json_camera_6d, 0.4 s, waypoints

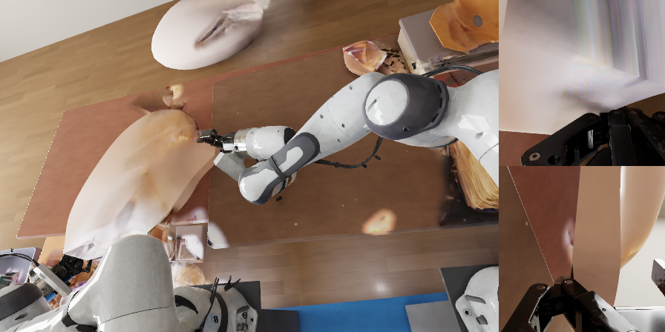R -142 -68 958, -74 -2 67, -59 -46 -66, 71. L -587 299 1086, 56 -60 58, 60 77 21, 0. Camera 856, -30 -44 -85
{"right": {"position": [-0.142, -0.068, 0.958], "rotation": [-0.321, 0.887, -0.333, -0.590, -0.462, -0.662], "gripper": 0.071}, "left": {"position": [-0.587, 0.299, 1.086], "rotation": [0.569, -0.234, -0.788, 0.605, 0.769, 0.208], "gripper": 0.000}}

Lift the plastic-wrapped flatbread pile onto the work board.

{"right": {"position": [-0.150, -0.067, 0.948], "rotation": [-0.319, 0.879, -0.355, -0.569, -0.477, -0.670], "gripper": 0.028}, "left": {"position": [-0.589, 0.288, 1.067], "rotation": [0.555, -0.195, -0.808, 0.593, 0.775, 0.220], "gripper": 0.000}}
